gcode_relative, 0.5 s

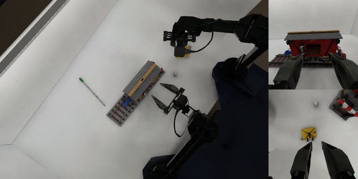R 287 -261 131, -10 1 -99, 84 53 -8, 25. L 231 -16 105, 100 0 -8, 0 -100 -5, 68. Camera 177 251 1280, 13 -17 -98, -80 -60 0

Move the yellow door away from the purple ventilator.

T1 G91 G1 X-6.1 Y-21.6 Z-23.9 A-1.0 B0.7 C5.4 S24.0
T2 G91 G1 X0.0 Y0.0 Z0.0 A0.0 B0.0 C0.0 S69.0
